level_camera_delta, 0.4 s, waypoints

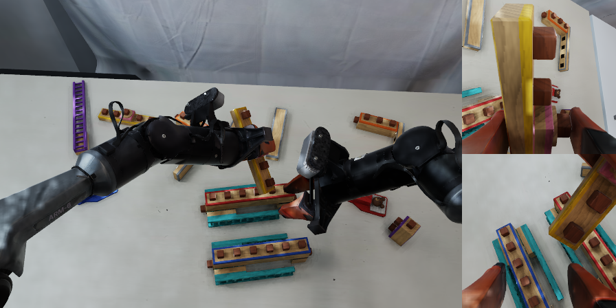R 101 550 277, -68 73 9, 33 19 92, 44. L 46 531 366, 69 61 38, 70 -70 -16, 42. Camera 758, 0 83 55, 100 0 0

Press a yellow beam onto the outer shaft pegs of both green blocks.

R465613460519445474501 L398481469516507526458
